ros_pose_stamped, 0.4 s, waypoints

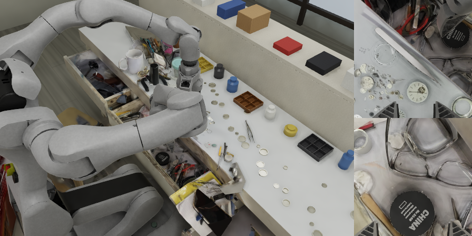R 430 27 -89, 12 18 -98, 84 -55 0, 72. L 575 31 69, 1 0 -100, -66 75 -1, 37. Camera -51 -752 999, 42 58 -70, 81 -59 0
right_pose: {position: {x: 0.4298, y: 0.0266, z: -0.0887}, orientation: {x: -0.874, y: -0.474, z: -0.094, w: 0.050}}
right_gripper: {position: 0.0721}
left_pose: {position: {x: 0.5751, y: 0.0314, z: 0.0688}, orientation: {x: -0.355, y: 0.935, z: -0.004, w: 0.004}}
left_gripper: {position: 0.0367}

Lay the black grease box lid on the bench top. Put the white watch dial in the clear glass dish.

right_pose: {position: {x: 0.4371, y: 0.0412, z: -0.1476}, orientation: {x: -0.874, y: -0.473, z: -0.094, w: 0.052}}
right_gripper: {position: 0.0731}
left_pose: {position: {x: 0.5734, y: 0.0323, z: 0.0163}, orientation: {x: -0.360, y: 0.933, z: -0.002, w: 0.003}}
left_gripper: {position: 0.0409}
